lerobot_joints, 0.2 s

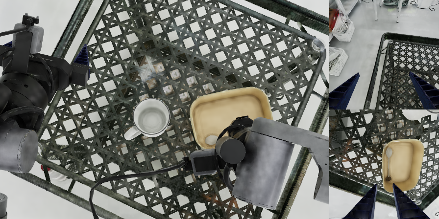R joints -44 -51 68 -118 -38 79 -118, 286 -158 116, 15 5 -99, 95 28 16, 34. L joints 3 7 0 -119 14 53 97, 442 211 207, 81 -14 -57, -16 -99 2, 103. Camera 166 -16 1118, 18 2 -98, 9 -100 0
{"right_j1.pos": -44.1, "right_j2.pos": -50.7, "right_j3.pos": 68.4, "right_j4.pos": -118.0, "right_j5.pos": -37.8, "right_j6.pos": 78.7, "right_j7.pos": -117.8, "right_grip.pos": 33, "left_j1.pos": 3.1, "left_j2.pos": 7.2, "left_j3.pos": 0.4, "left_j4.pos": -119.2, "left_j5.pos": 13.9, "left_j6.pos": 53.4, "left_j7.pos": 96.8, "left_grip.pos": 100}

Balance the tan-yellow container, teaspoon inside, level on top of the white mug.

{"right_j1.pos": -43.6, "right_j2.pos": -51.6, "right_j3.pos": 68.4, "right_j4.pos": -118.5, "right_j5.pos": -37.5, "right_j6.pos": 78.5, "right_j7.pos": -117.7, "right_grip.pos": 33, "left_j1.pos": 3.1, "left_j2.pos": 7.2, "left_j3.pos": 0.4, "left_j4.pos": -119.2, "left_j5.pos": 13.9, "left_j6.pos": 53.4, "left_j7.pos": 96.8, "left_grip.pos": 100}
